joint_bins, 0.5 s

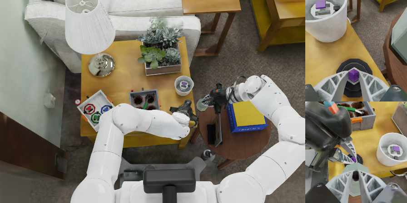R joints -13 -37 -24 -63 51 -13 52, 457 -228 137, 10 63 -77, 99 -16 0, 13. L joints 16 -97 45 -70 -133 -6 38, 456 -147 34, 52 -25 -81, -42 -91 0, 15. Camera -11 26 1423, 35 0 -94, -4 -100 -1

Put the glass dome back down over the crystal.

120 123 126 131 128 124 120 7 128 127 129 128 129 126 129 70
